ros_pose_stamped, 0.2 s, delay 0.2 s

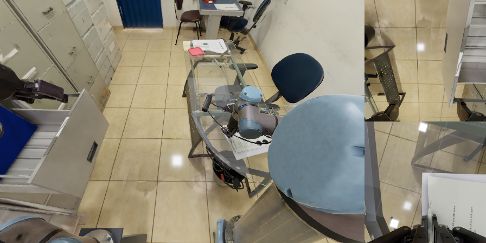R 485 -275 32, 1 0 -100, 26 -96 0, 9. L 370 358 430, 47 -1 -88, 1 100 -1, 88. Camera 75 -4 732, 58 -1 -81, -1 -100 1
right_pose: {position: {x: 0.4851, y: -0.2745, z: 0.0324}, orientation: {x: 0.991, y: 0.133, z: 0.002, w: 0.001}}
right_gripper: {position: 0.0088}
left_pose: {position: {x: 0.3702, y: 0.3578, z: 0.4297}, orientation: {x: 0.004, y: 0.971, z: -0.007, w: 0.241}}
left_gripper: {position: 0.0876}

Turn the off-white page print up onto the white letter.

right_pose: {position: {x: 0.4872, y: -0.2699, z: 0.0283}, orientation: {x: 0.991, y: 0.133, z: 0.003, w: 0.001}}
right_gripper: {position: 0.0000}
